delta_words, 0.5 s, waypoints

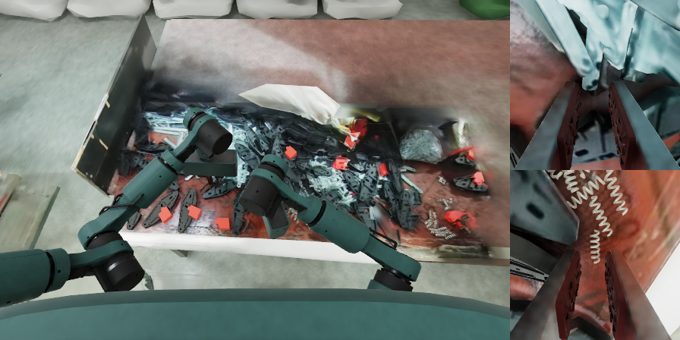R 35 656 225, 0 100 0, 28 0 -96, 14. L -125 666 348, 0 100 1, 100 0 -5, 16. Base. Head 0 60. Camera 684, 0 87 50, 100 0 0

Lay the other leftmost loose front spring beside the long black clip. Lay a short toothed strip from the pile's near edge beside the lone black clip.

R left 3 down 9 near 2 ccw 1 close 1 L down 3 away 2 tipaway 0 close 1 B500500500
